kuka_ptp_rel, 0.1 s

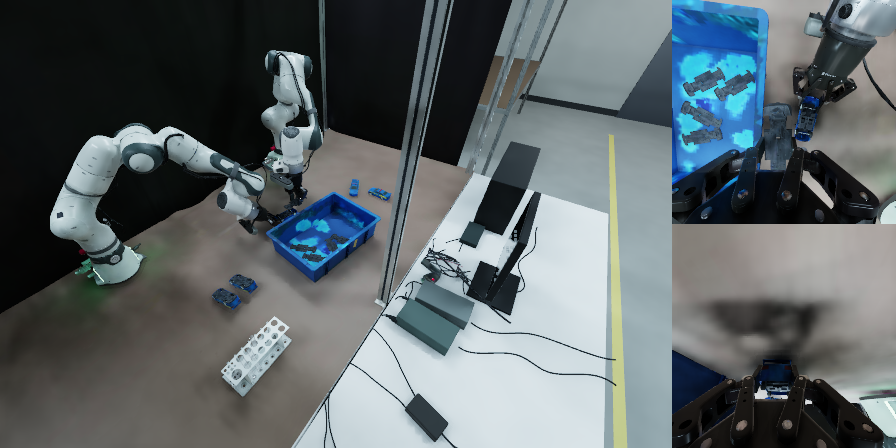R joints 60 42 5 -102 135 171 32, 323 101 24, 16 68 -72, -97 24 1, 49. L joints 0 17 -43 -123 14 133 42, 414 152 160, -4 0 -100, -100 6 4, 44. Camera 1220 -664 1020, -43 61 -67, 82 58 0

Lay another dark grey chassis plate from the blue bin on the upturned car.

R: GRIP(9.5)
L: PTP_REL {A1 -1.21, A2 1.97, A3 1.34, A4 -0.70, A5 2.23, A6 2.10, A7 -0.97}
L: GRIP(4.0)
